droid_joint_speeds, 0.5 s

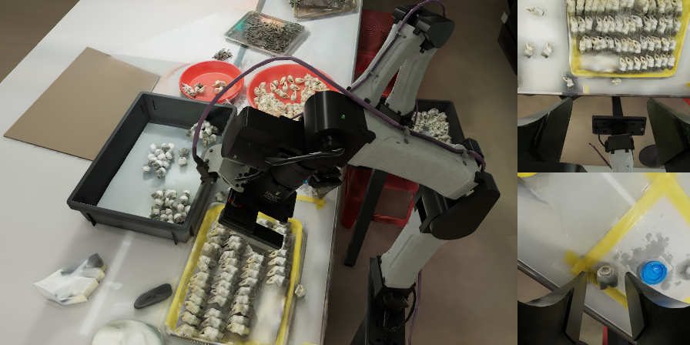R joints 51 86 40 -17 4 8, 192 -25 26, 34 30 -89, 67 -74 1, 43. L joints 11 85 110 -88 5 9, 271 295 321, 47 1 -88, 1 -100 -1, 87. Camera 191 660 908, 14 -62 -77, -98 -21 -1

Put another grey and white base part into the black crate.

[-0.01, 0.00, -0.01, 0.01, -0.02, 0.00, 0.87, 0.00, 0.00, 0.00, 0.00, 0.00, 0.00, 0.00]
